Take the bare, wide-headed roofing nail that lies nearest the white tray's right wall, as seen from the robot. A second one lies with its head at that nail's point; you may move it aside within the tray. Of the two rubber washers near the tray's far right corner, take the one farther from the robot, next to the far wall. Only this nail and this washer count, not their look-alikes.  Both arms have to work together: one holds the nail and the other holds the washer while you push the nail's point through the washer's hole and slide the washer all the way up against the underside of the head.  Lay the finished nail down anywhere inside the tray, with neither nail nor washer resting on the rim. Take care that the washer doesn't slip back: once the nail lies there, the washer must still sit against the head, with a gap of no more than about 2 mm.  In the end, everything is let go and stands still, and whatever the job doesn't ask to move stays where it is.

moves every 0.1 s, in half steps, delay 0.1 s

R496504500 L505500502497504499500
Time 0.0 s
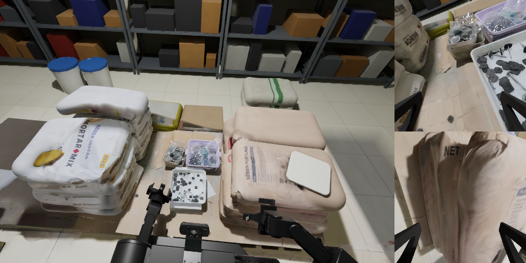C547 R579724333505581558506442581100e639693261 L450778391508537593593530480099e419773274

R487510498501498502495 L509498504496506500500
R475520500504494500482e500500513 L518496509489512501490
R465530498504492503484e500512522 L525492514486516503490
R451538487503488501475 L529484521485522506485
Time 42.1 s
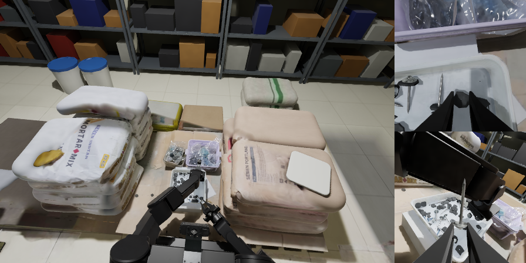C547 R511766363440509580573464558016e600762276 L507799421509589545598500481019e449743347

L499420460507524487490
L499422455508532485490
L497422452507534483490
L496420450506534481490
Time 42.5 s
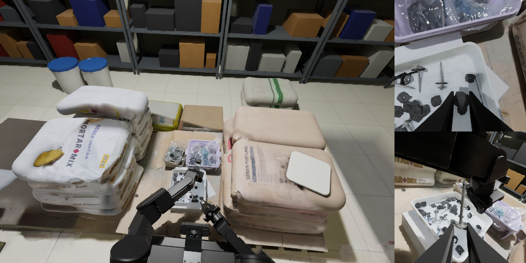C547 R511766363440509580573464558016e600762276 L507786413522587544593494465019e436744345

L496418450506536481490
L494416454509536482490
L490418455509534482490
L490420451507534483490
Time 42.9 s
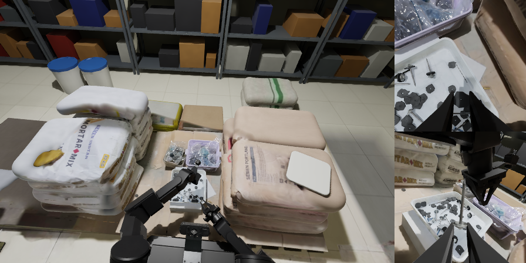C547 R511766363440509580573464558016e600762276 L507772402543582537580484441019e422743342

L490422451507534483490
L488420452507532483490
L487422453507532483490
L488420452508534485490
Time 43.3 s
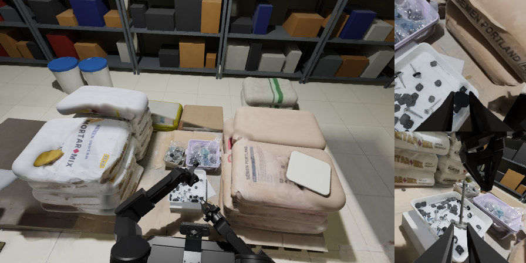C547 R511766363440509580573464558016e600762276 L506759392561575525560477423019e412741339

L488422455508532485490
L489420456510532484490
L483426455510532486490
L481436451509530486490
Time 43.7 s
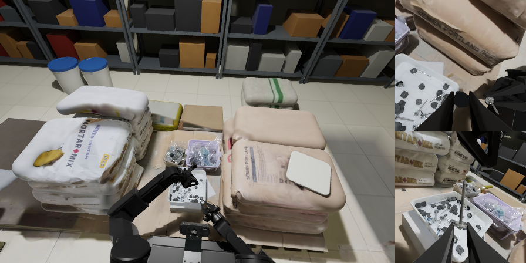C547 R511766363440509580573464558016e600762276 L505747380574567509536472411019e405738337

L479458448507524487490
L481472451506520490490
L485486458503516494490
L491500466503512496490
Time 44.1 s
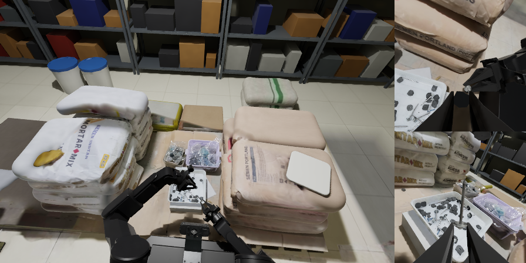C547 R511766363440509580573464558016e600762276 L502740370580561498518473405019e400736335

L493502470502510495490
L494504471502508495490
L493502483
L497502490
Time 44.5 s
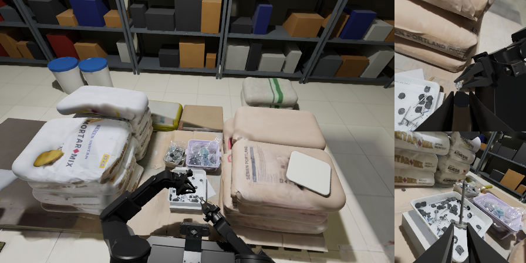C547 R511766363440509580573464558016e600762276 L502742365581558493511473404019e398737332

L499504494502504499490
L501510493
L502508499
L503510501
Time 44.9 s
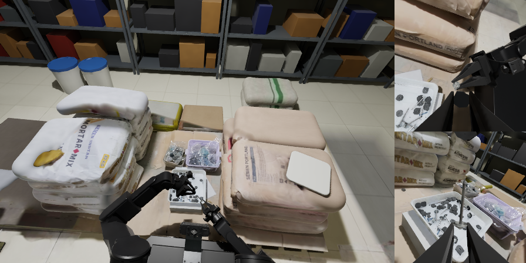C547 R511766363440509580573464558016e600762276 L502742364581557492509474404019e398738331

L504512500
L504508500
L502504499
hold
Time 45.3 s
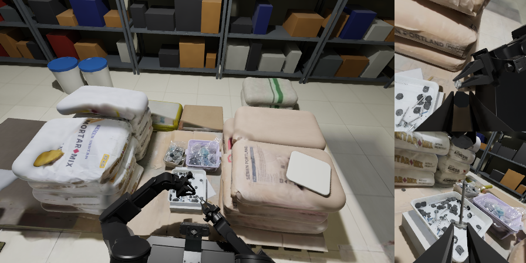C547 R511766363440509580573464558016e600762276 L502744364581558492509474404019e398738331

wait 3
L506502499
L510504502
L516508501
L521510501
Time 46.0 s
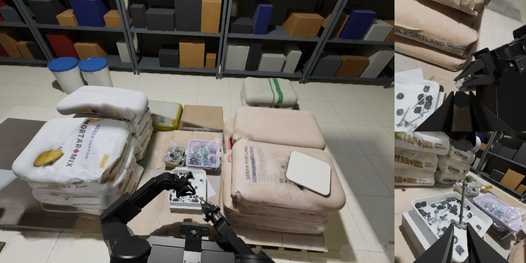C547 R511766363440509580573464558016e600762276 L502745365581558493510475404019e398738331

L517506498
L512508498
L511510499
L510508497
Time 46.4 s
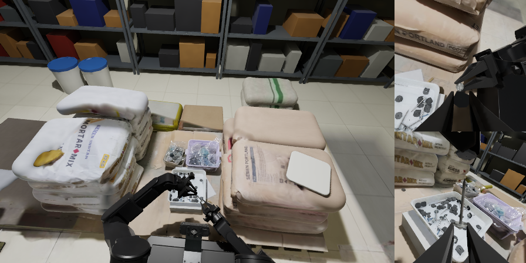C547 R511766363440509580573464558016e600762276 L504747365581558493510475404019e400739332

L510506497
L508506498
L510506497
L510506497
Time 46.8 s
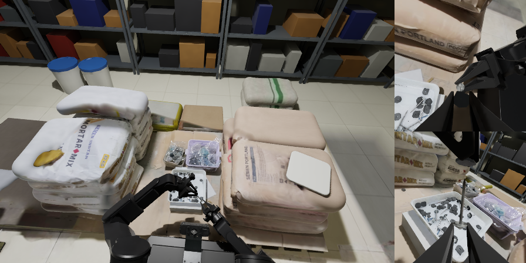C547 R511766363440509580573464558016e600762276 L505748365581558493510474404019e400740331

L511504499
L508504498
L508502498
L505500497
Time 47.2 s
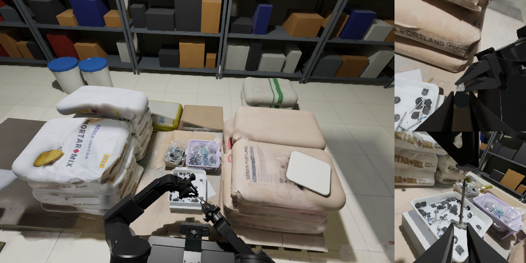C547 R511766363440509580573464558016e600762276 L505749365581558493510474404019e401741331

L506498499
L506498499
L506498499
L506498499
L505498497
L504498498
L502498499
hold
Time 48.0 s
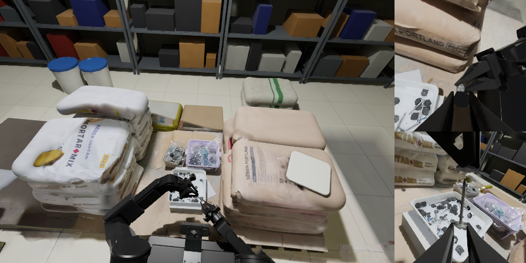C547 R511766363440509580573464558016e600762276 L506749365581558492509474404019e401741331

hold
L504500498
L504502498
L504504498
L504508498
L504510498
L504508495
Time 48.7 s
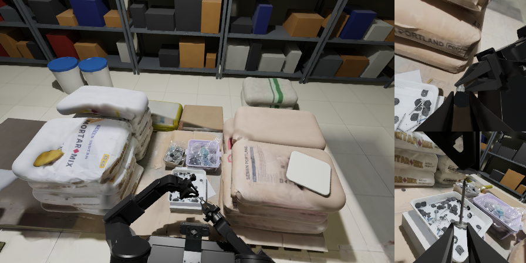C547 R511766363440509580573464558016e600762276 L506750364581558492509474404019e401741331

L505508497
L505508497
L504506498
L504506498
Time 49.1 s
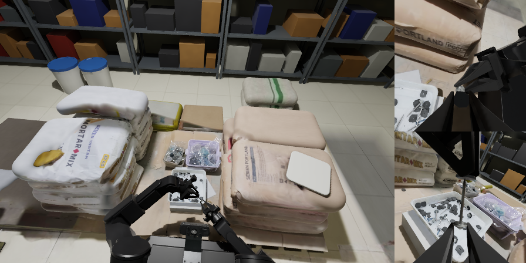C547 R511766363440509580573464558016e600762276 L507752364581558492509474404019e402742331

L502504499
hold
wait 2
L504504498
L505510497
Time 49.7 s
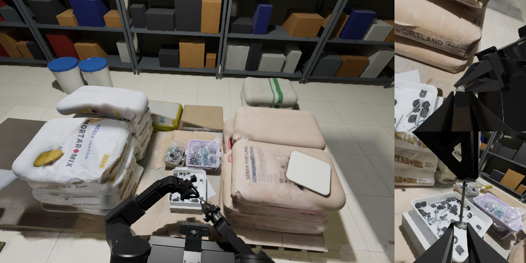C547 R511766363440509580573464558016e600762276 L507752364581558492509474404019e402742331

L507516496
L511522494
L512522494
L511522494
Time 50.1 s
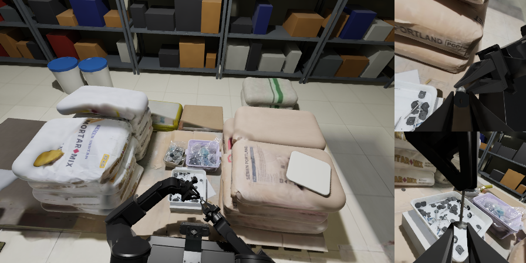C547 R511766363441509580573464558016e600762276 L508755363581558493509475404019e403744330

L511522494
L511522494
L507514496
L505512497
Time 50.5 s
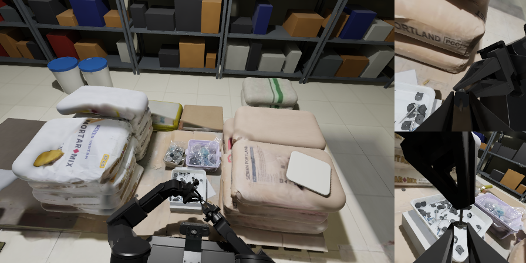C547 R511766363440509580573464559016e600762276 L510759362581558492509474404019e405746329

L505512497
L505512497
L505510497
L504510498
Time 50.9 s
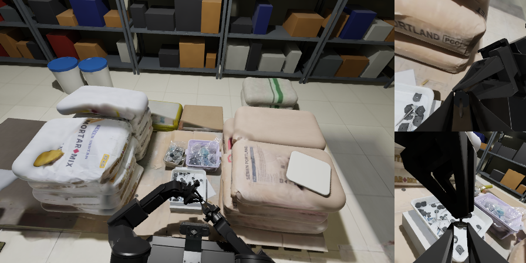C547 R511766363440509580573464559016e600762276 L511761362581558492509474404019e405747329

L505510497
L505510497
L504508498
L502506499
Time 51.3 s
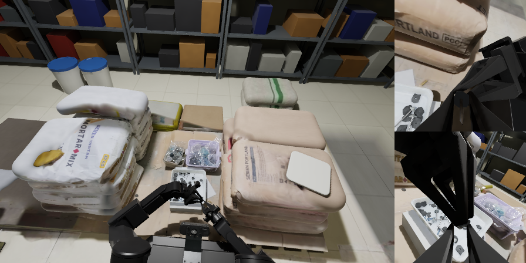C547 R511766363440509580573464559016e600762276 L512763362581558492509474404019e406747329

L502506499
L502504499
L502504499
L502504499
L502504499
L502504499
L501504497
L501504497
hold
L501504497
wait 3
L501502497500500500509
hold
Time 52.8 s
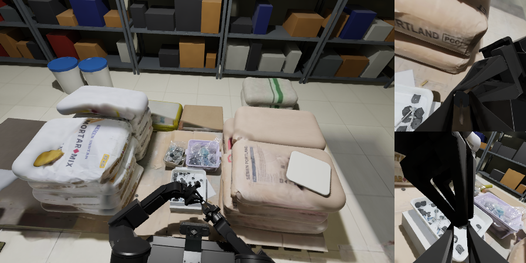C547 R511767363441510580573465558016e600762276 L512763362582557493509474404019e406748329

L499498498500500500514
L500498500500502500507
L498492501502500499508
L495490503
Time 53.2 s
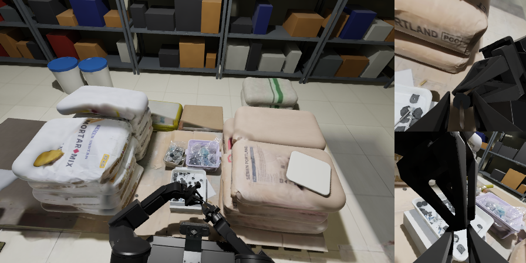C547 R511767362440510579573465559016e600762276 L513764361581558492509474404028e406748328

L486482503
L478478505
L459472503
L440470506
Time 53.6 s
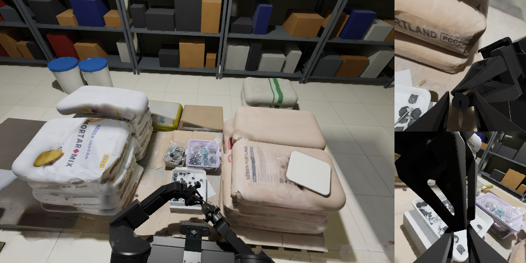C547 R511766362440509580573465559016e600762276 L512763360582557491508472404030e405747328

R500504500 L417472509
R500506500 L412468508
R500506500 L431474507
R503508505495504498490 L433470506
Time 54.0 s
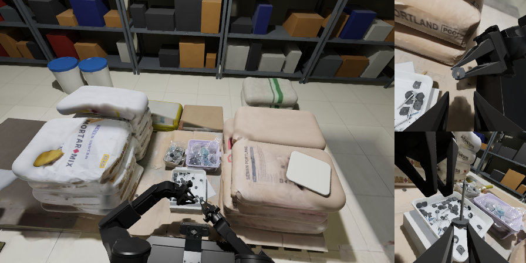C547 R511766362440509580573465559016e600762276 L500760360581557491508472404030e396743325

R503510510490506498490 L429464499
R500506509492504502490 L418466502
R499510516488510502490 L416466503
R503518528479516499490 L421462500
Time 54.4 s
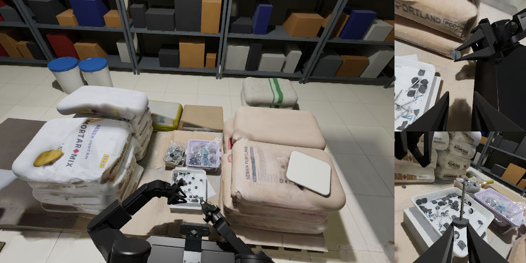C547 R512769363443515581574467558016e599762276 L489756359582557490508472404030e387737320

R498508522485510501490 L443470503
R501510529484512499490 L458478506
R508524537474518498490 L469474501
R502522542470520500490 L473478500
